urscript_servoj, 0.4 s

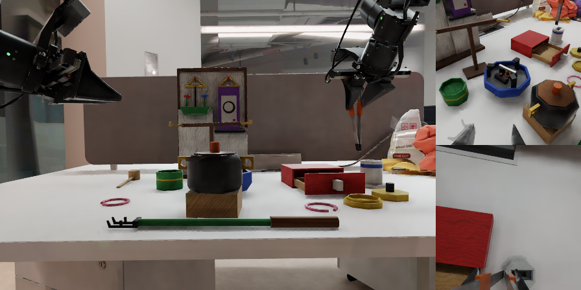R joints -2 120 112 -36 -6 -9, 577 -299 184, 68 9 -73, 16 -99 3, 26. L joints -6 76 33 25 34 13, 366 160 180, 70 -67 -26, -69 -72 0, 28. Camera -32 -14 118, 100 3 -3, 3 -100 -2
servoj([-0.0291, 2.1021, 1.9573, -0.6351, -0.1118, -0.1562]) # right
rq_move(179) # right
servoj([-0.1007, 1.3309, 0.5783, 0.4440, 0.5965, 0.2304]) # left
rq_move(173) # left

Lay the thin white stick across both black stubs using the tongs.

servoj([-0.0832, 2.1386, 2.0011, -0.6639, -0.1620, -0.1929]) # right
rq_move(211) # right
rq_move(172) # left
